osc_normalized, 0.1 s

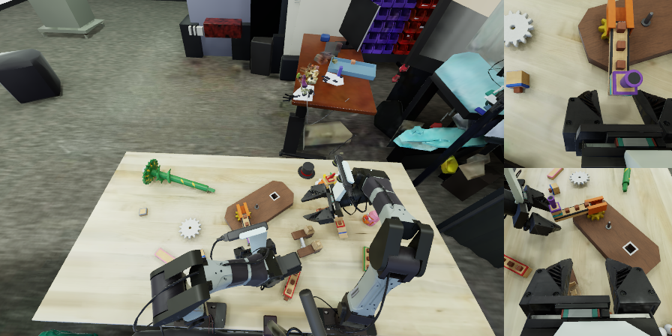R 331 -123 164, -1 87 -50, 100 1 0, 58. L 221 73 62, 68 27 -68, 34 -94 -3, 59. Camera -58 76 865, 63 1 -78, 4 -100 2

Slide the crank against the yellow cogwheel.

[0.000, 0.000, 0.000, 0.000, 0.000, 0.000, -0.24, -0.003, 0.001, 0.001, 0.000, 0.006, -0.006, -0.28]
